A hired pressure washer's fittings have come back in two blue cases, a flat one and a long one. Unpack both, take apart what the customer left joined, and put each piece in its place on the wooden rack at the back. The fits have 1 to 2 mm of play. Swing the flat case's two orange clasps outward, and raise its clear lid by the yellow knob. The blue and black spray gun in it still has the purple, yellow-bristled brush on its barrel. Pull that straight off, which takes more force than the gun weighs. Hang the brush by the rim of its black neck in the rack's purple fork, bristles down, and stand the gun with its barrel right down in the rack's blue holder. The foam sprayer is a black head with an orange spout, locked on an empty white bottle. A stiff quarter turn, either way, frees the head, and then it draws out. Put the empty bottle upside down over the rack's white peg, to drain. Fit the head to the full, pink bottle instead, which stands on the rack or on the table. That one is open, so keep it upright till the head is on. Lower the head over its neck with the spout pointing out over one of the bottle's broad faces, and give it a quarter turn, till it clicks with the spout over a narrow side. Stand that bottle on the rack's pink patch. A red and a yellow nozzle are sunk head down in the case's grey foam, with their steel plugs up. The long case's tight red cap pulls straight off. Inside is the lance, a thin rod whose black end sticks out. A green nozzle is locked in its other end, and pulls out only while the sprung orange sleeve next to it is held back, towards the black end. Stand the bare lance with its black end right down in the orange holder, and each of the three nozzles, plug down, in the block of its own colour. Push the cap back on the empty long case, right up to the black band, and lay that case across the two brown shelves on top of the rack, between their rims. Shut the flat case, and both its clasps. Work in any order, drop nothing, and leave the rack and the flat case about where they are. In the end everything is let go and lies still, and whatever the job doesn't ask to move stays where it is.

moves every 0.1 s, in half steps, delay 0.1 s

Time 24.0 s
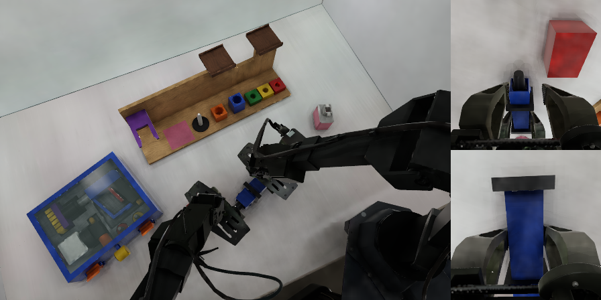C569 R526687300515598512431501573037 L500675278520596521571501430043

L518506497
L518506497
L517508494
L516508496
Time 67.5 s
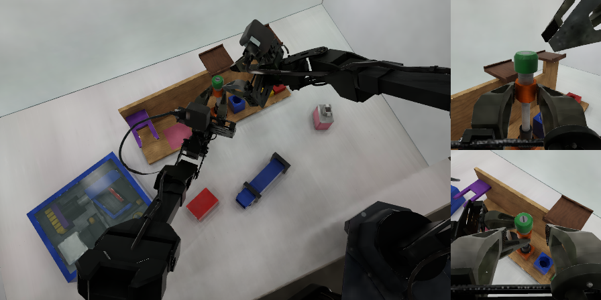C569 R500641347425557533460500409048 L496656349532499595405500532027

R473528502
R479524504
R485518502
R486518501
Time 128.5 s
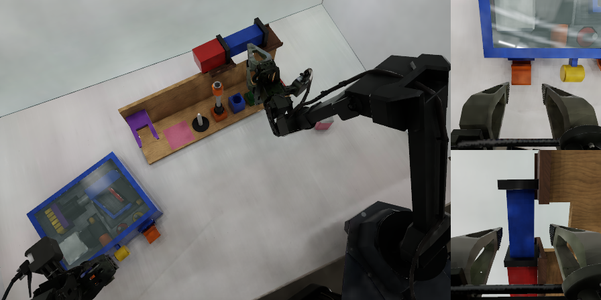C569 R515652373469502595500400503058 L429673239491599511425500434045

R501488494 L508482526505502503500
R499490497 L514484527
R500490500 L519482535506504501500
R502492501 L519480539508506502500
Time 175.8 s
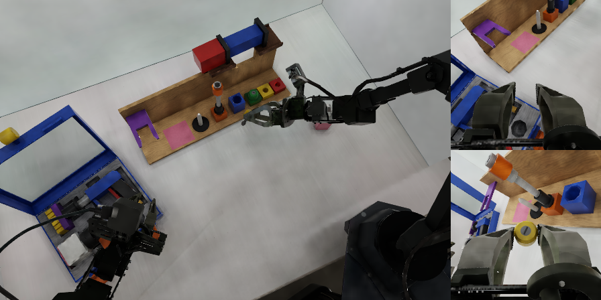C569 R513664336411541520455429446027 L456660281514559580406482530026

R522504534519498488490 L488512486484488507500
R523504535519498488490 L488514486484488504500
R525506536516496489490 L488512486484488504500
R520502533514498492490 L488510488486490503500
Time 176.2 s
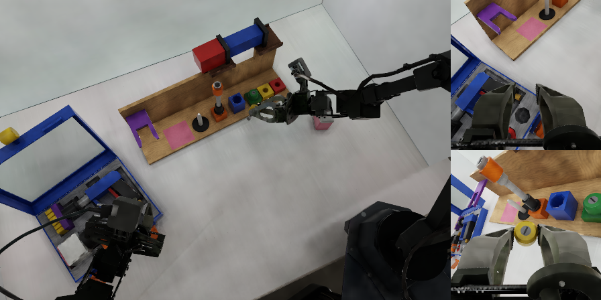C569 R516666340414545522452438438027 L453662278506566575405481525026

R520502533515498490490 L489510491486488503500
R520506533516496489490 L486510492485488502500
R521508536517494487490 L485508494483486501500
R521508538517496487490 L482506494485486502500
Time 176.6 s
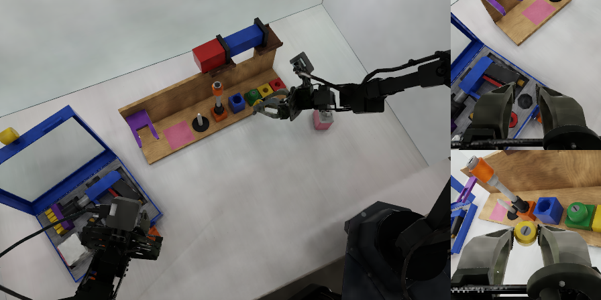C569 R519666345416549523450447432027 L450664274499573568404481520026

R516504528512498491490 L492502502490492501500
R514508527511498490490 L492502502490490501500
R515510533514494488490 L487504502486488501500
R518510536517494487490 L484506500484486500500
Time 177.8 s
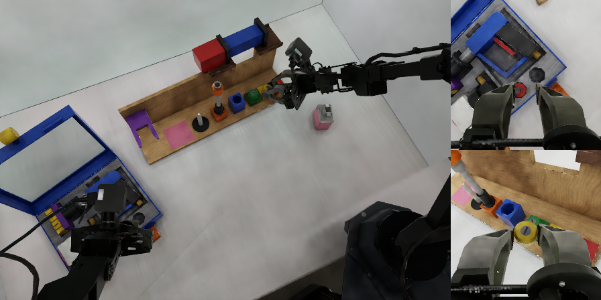C569 R526670358425560527453480414027 L442668269487590541401485501026

R508516530512492488490 L485512498482486494500
R504516528512492488490 L486510501485486494500
R503516525511494490490 L487510502487488495500
R502514524510494492490 L489510503489488496500
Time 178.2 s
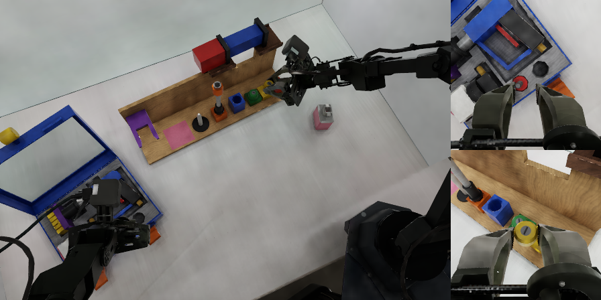C569 R527671362428563529456490411027 L440670267487594531401488495026

R499514521509494493490 L491508504489490496500
R498512520509494493490 L491506504490490494500
R496512519507496492490 L492506502491490495500
R495510516506496494490 L493506503493492496500
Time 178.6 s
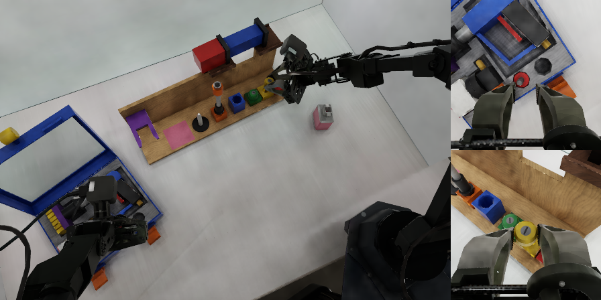C569 R528672365430565530459498409027 L439671267488596524401490490026

R496508511 L492508505490492497500
R496508507 L492508505488490493500
R495508504 L492510502486488492500
R495506504 L489508503486488492500
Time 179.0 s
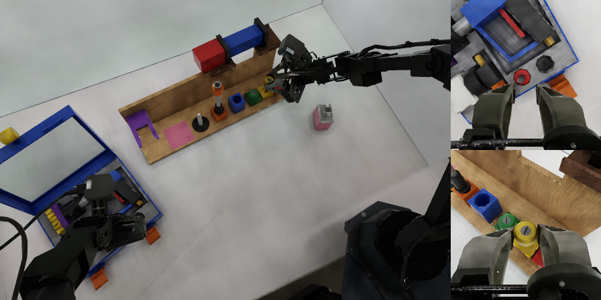C569 R528673366431566530461501408027 L439672266490598517401493486026

R495506504 L492508502488488493500
R497504505 L491508504486488492500
L493510503486488489500
L491510504486486489500
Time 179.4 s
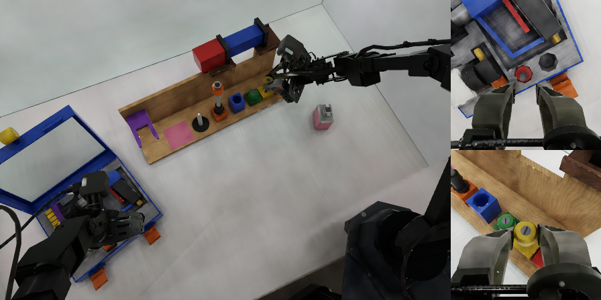C569 R527674366431566530461501408027 L438673265494599508402496480026

L492510502486488489500
L494508506489490491500
L494504506494494494500
L496502507
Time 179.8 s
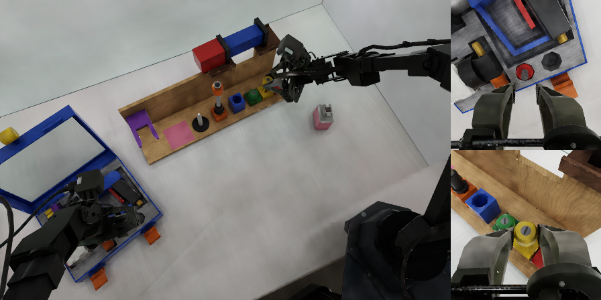C569 R527674367431566530461501408027 L437675265500600500403500474026

L498500508
L498500508
L498500508
L498502503
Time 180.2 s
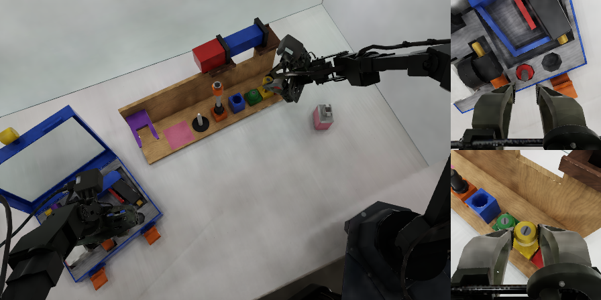C569 R527674367431566530461501408027 L437675265500600500404500473026

L499500502
hold
hold
hold
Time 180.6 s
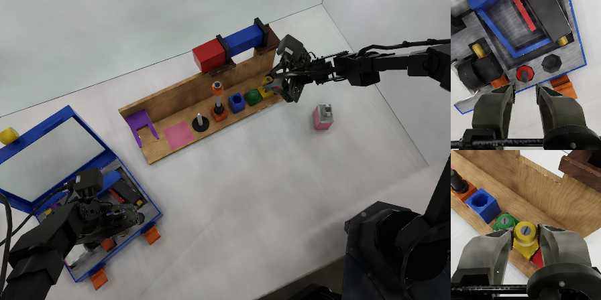C569 R527674367431566530461501408027 L437675266500600500404500473026

hold
R498504499 L498506499499502502500
R497510498 L498510499
R497508498 L500516500
R497504498 L500518500
R498502499 L502518501
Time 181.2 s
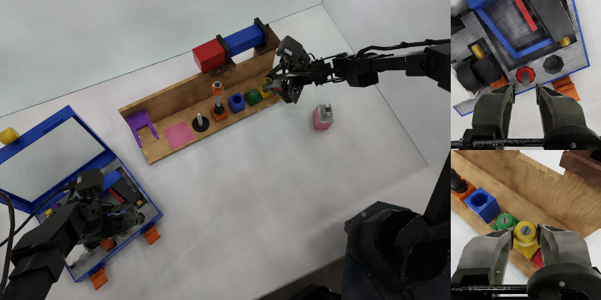C569 R527675367431566530460500408027 L436677265500600499404500474026

R498506499 L502518501
R499510497 L502518501
R500508500 L500520500
R498508499 L500520500
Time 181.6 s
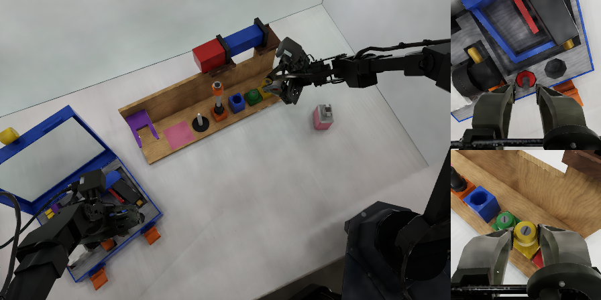C569 R527676366431566530460500408027 L436680266500600500404500473026

R500508500 L502518501
R499504502 L503512499
R500506500 L503506499
R499506502
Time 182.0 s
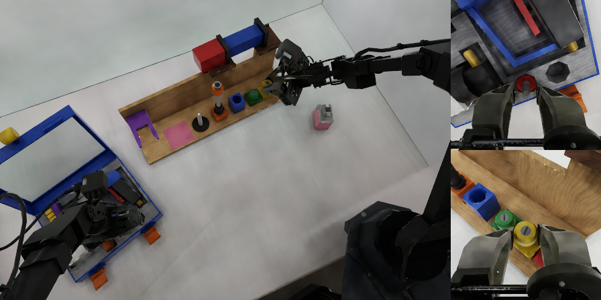C569 R527677366431566530460500408027 L436682266500600499404500473026

R499506502
R499508502
R498508499
R499510497
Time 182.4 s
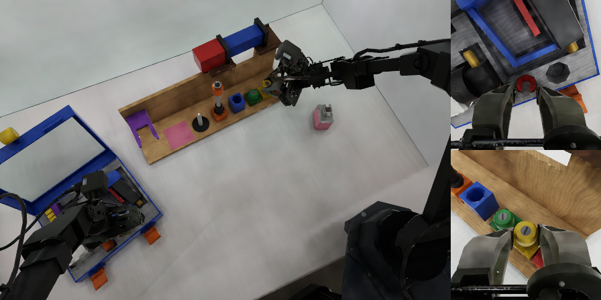C569 R527678367431566530460500408027 L436682266500600500404500473026

R498510499
R499514497
R498512499
R498512499
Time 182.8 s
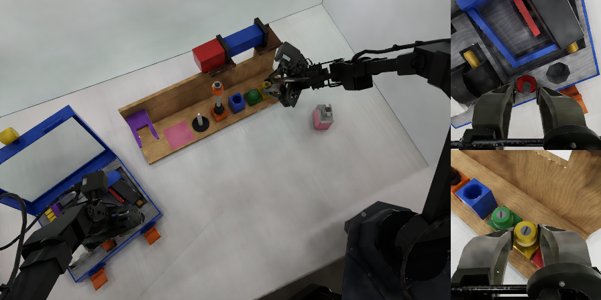C569 R527680367431566530460500408027 L436682266500600500404500474026

R498512499
R498510499
R498510499
R497508501
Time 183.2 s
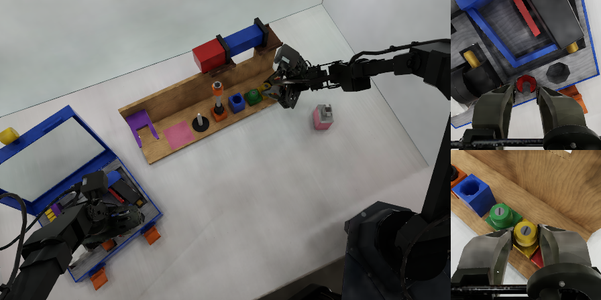C569 R527682367431566530460500408027 L436682266500600500404500474026

R498506499
R499506497
R499506497
R499506497
R499506497
R499506497
R499506497
R499506497
R499506497
R499506497
R499506497
R499506497
R499506497
R499506497498500499514 L500500500500500500474
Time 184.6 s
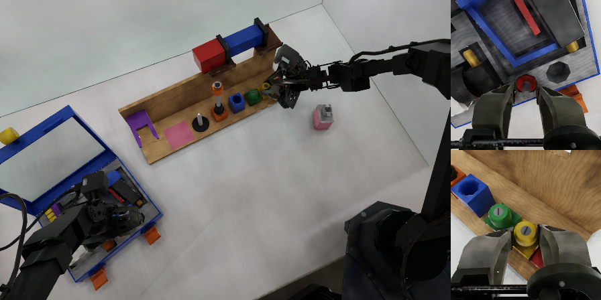C569 R527682367431566530460500408027 L436683266500600500404500474026

R499506497498498499511 L500500500500500500474
R499506497500498500509 L500500500500500500488
R499506495 L500500500500500500491
R500506496 L500500500500500500491
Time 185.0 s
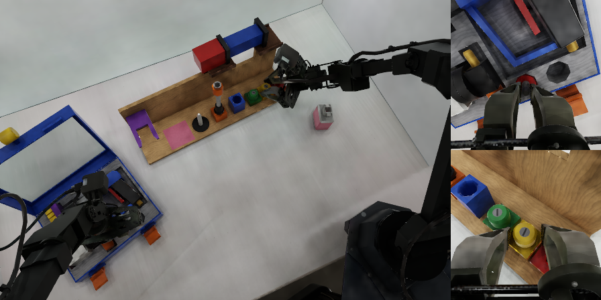C569 R526682368431565530460500408037 L436683266500600499404500474011

R501506494 L499500502502500501491
R503494495 L499496502
R507484492 L499490502
R506480494 L499490502
R508470495 L498486503
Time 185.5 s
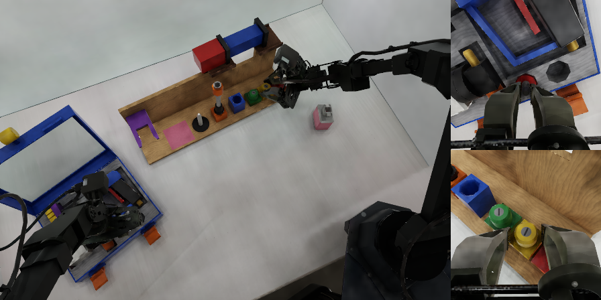C569 R526682367431566529461500408037 L436682266500600499403500474011

R509458501 L499484506
R509458505 L499484506
R506466506 L499476506
R506474506 L497470505
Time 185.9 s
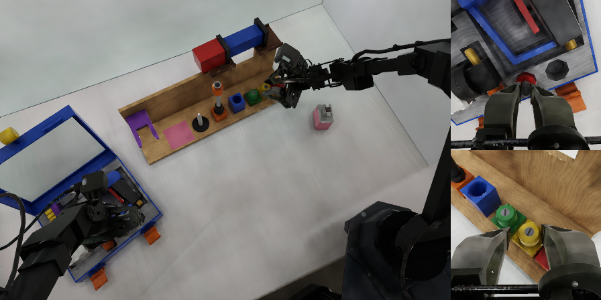C569 R527680365431567528462499407037 L436681266500600499403500474011

R503468499494510510500 L496464507
R499460490485518521500 L497464510
R498464492489516519500 L495472509
R494464487489512519507 L495472513
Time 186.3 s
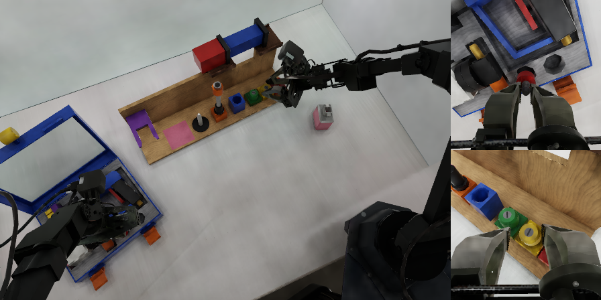C569 R527678365429564528457492410038 L437677265500600498403499474011

R487464478485512521507 L494470515
R485462475484512523500 L492468516
R481460473485510521500 L494474518
R481466470486508520500 L492482516
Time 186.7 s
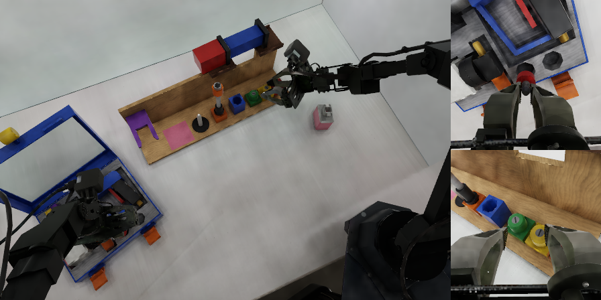C569 R526675361424559528452478415045 L437674264500600498403500474011

R482464475486508520500 L492486516
R486466480488508516500 L492486516
R487470478489508514500 L494484518511502504491
R486468477489508514500 L498480520515506509491
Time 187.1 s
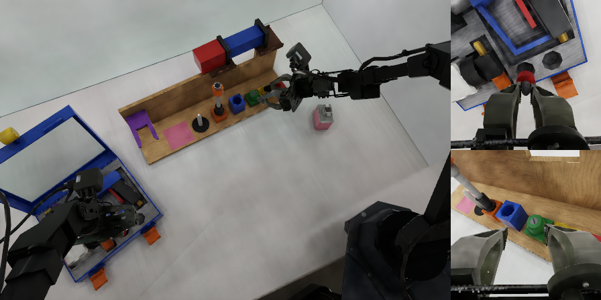C569 R523673356420554525451465420045 L436673265500600499403499474011

R482466475488508516500 L501484514517510510491
R481468473488506516500 L506490506516512512491
R487472483493504512500 L505494503512508507491
R489474484493504512500 L505494503510508506491
